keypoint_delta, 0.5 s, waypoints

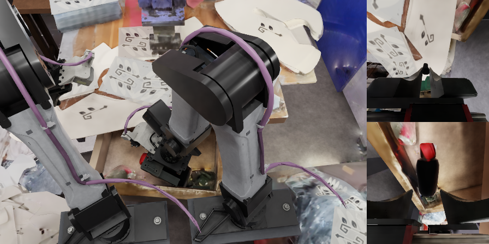R -27 752 276, -30 95 11, 39 1 92, 79. L -334 622 410, 21 98 2, 14 -1 -99, 19. Camera 699, 0 87 49, 100 0 0

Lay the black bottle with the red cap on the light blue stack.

R500513502497499495500500503 L500500500498500518503500481
